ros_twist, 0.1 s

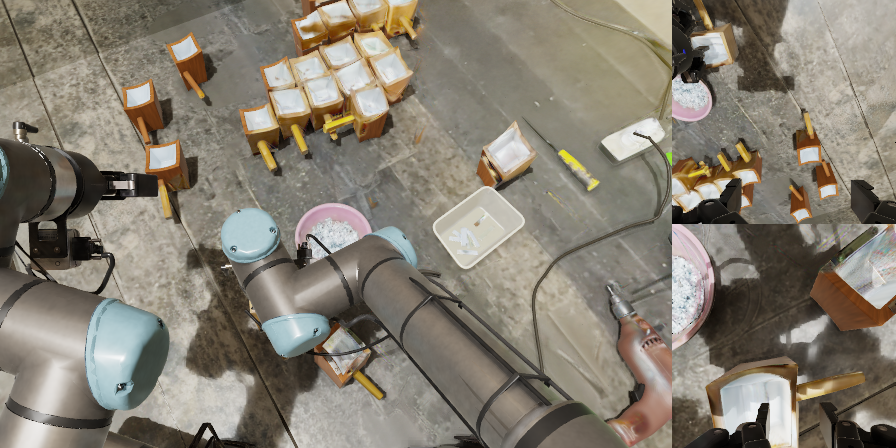R 311 98 129, -1 0 -100, -100 -6 1, 44. L 379 284 443, 50 0 -87, -1 100 0, 88. Camera 29 4 1024, 45 -3 -89, -2 -100 2

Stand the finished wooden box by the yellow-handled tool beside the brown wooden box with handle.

right_twist: {linear: {x: 0.000, y: 0.000, z: 0.000}, angular: {x: 0.00, y: 0.00, z: 0.00}}
right_gripper: {position: 0.044}
left_twist: {linear: {x: 0.000, y: 0.000, z: 0.000}, angular: {x: 0.00, y: 0.00, z: 0.00}}
left_gripper: {position: 0.088}
